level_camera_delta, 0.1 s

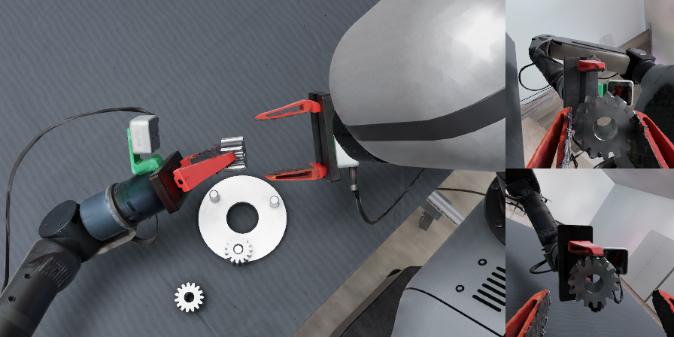R 20 598 224, -96 -12 -24, -14 -54 83, 65. L -32 602 212, 88 -32 35, -9 -83 -55, 42. Camera 805, 0 95 31, 100 0 0

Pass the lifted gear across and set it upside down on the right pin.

R500498499500499501501 L500499500500501499485
